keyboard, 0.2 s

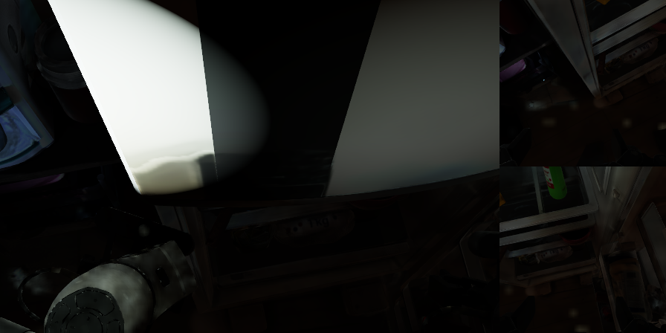R 306 835 190, 3 88 48, 100 0 -6, 89. L -155 881 204, -3 93 36, 95 14 -29, 89. Camera 1091, 0 92 39, 100 0 0

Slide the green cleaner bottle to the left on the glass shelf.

L> d25 f2 w7 i2 e1
